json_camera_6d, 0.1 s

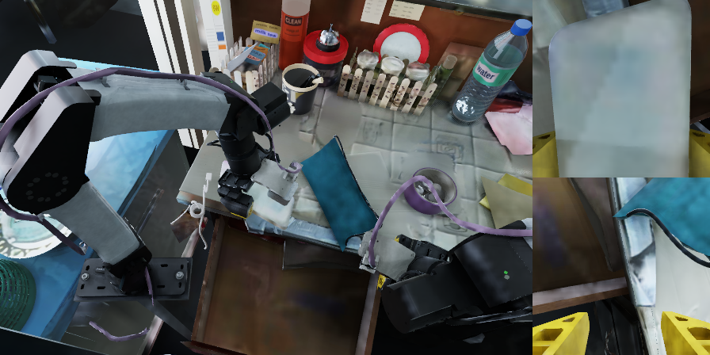R 223 156 590, -18 8 98, 40 -90 15, 46. L -19 36 664, 20 65 74, -48 72 -51, 74. Camera 651, 2 -55 -84
{"right": {"position": [0.223, 0.156, 0.590], "rotation": [-0.897, -0.422, -0.132, 0.402, -0.903, 0.153], "gripper": 0.046}, "left": {"position": [-0.019, 0.036, 0.664], "rotation": [0.858, 0.251, -0.449, -0.476, 0.719, -0.507], "gripper": 0.074}}

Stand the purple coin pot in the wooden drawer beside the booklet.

{"right": {"position": [0.259, 0.129, 0.584], "rotation": [-0.890, -0.442, -0.110, 0.409, -0.882, 0.231], "gripper": 0.045}, "left": {"position": [-0.015, 0.052, 0.655], "rotation": [0.886, 0.207, -0.415, -0.416, 0.749, -0.516], "gripper": 0.033}}
